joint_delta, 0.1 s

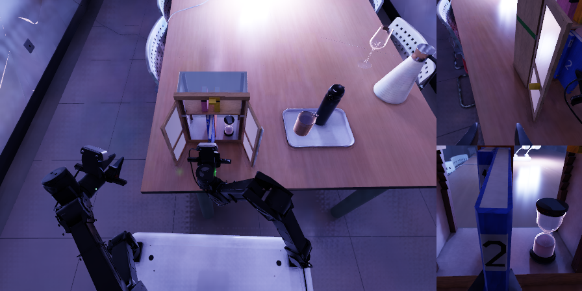R joints 56 121 61 56 58 3, 398 24 120, 100 -3 -7, -3 -100 -1, 14. L joints 37 40 56 -46 51 26, 239 308 293, 89 -29 -34, -32 -95 -1, 27. Camera -100 -38 962, 51 3 -86, 3 -100 -2

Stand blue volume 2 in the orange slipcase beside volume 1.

R491488519434484533486 L500500500500500500501
